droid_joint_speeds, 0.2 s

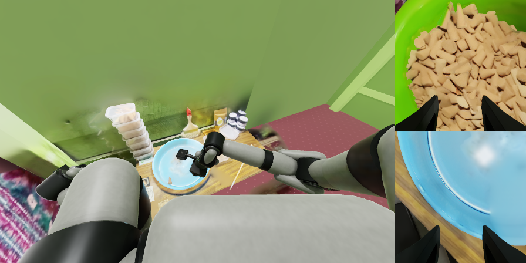R joints -26 21 -65 -116 28 80 0, 349 71 451, 9 28 -96, 95 -30 0, 37. L joints 18 3 64 -127 33 89 19, 259 531 456, 19 42 -89, 86 -51 -6, 38. Torso joints 273. Base. Camera 64 59 1003, 71 1 -71, 0 -100 -1

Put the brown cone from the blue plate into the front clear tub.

[0.00, 0.00, 0.00, 0.00, 0.00, 0.00, 0.00, 0.58, 0.00, 0.00, 0.00, 0.00, 0.00, 0.00, 0.00, 0.58, 0.000, 0.048, 0.013, -0.03]
